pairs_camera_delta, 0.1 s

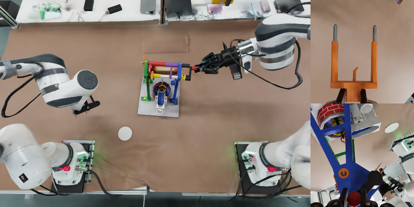R 195 -163 716, -86 25 44, -9 78 -62, 18. L -428 -30 808, -56 16 81, -72 39 -57, 20. Camera 930, -3 -33 -94

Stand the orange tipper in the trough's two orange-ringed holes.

R: position x=+0 y=+0 z=+0 rotation rx=+0.0 ry=+0.0 rz=+0.1 grip=-18 | L: position x=+43 y=-8 z=-11 rotation rx=+6.3 ry=+2.5 rz=+4.0 grip=-19
